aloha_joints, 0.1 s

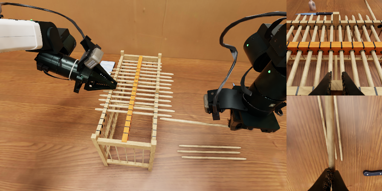R joints 1 82 72 -77 0 -86, 246 -249 177, 5 0 -100, 100 -6 5, 5. L joints -3 110 83 -62 66 89, 351 80 187, -4 -91 -42, -100 4 0, 12. Camera 23 -31 523, 66 3 -75, 7 -100 2
[-0.048, 1.919, 1.452, -1.090, 1.144, 1.555, 0.12, 0.023, 1.427, 1.256, -1.352, 0.008, -1.503, 0.05]

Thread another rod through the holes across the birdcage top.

[-0.049, 1.943, 1.463, -1.104, 1.139, 1.566, 0.00, 0.036, 1.426, 1.257, -1.352, 0.009, -1.500, 0.00]
